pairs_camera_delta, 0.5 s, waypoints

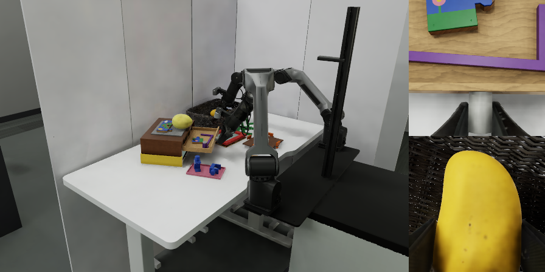R 94 -123 1810, -37 79 49, 36 -36 86, 60. L 66 17 1419, -54 74 41, 17 -38 91, 16. Camera 636, 1 -92 -38

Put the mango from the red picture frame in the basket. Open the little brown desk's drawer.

R: position x=-8 y=+2 z=+5 rotation rx=+0.5 ry=-0.7 rz=+1.8 grip=-10 | L: rotation rx=-0.1 ry=+0.0 rz=-0.1 grip=-7
